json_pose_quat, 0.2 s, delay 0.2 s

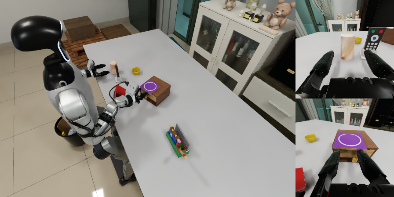R 325 6 89, 91 36 -22, 37 -93 1, 39. L 214 342 56, 100 -1 -1, -1 -100 0, 71. Camera 63 -555 719, 31 59 -74, 89 -46 0
{"right": {"position": [0.325, 0.006, 0.089], "rotation": [0.112, -0.766, -0.151, -0.615], "gripper": 0.039}, "left": {"position": [0.214, 0.342, 0.056], "rotation": [0.004, 0.712, -0.003, 0.703], "gripper": 0.071}}

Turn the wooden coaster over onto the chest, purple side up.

{"right": {"position": [0.336, 0.011, 0.091], "rotation": [0.112, -0.763, -0.147, -0.619], "gripper": 0.040}, "left": {"gripper": 0.072}}
